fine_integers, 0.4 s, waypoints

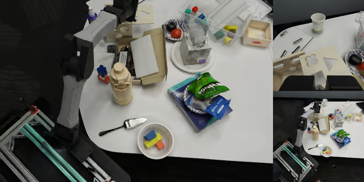R 594 178 183, 78 29 -56, 35 -94 0, 0. Camera 20 -348 978, 32 29 -90, 65 -76 -1
59431,17810,18309,-25892,-4695,-13764,0

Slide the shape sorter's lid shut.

60695,18172,17535,-25923,-4772,-13801,48
